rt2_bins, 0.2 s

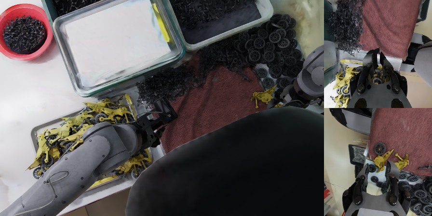R 168 -357 59, -25 26 -93, 94 30 -17, 47. L 258 9 96, 4 -55 -83, -98 -18 7, 1. Camera 194 29 944, 14 -6 -99, -37 -93 0

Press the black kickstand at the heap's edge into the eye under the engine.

0 129 126 117 129 127 117 155 128 128 128 128 128 128 255
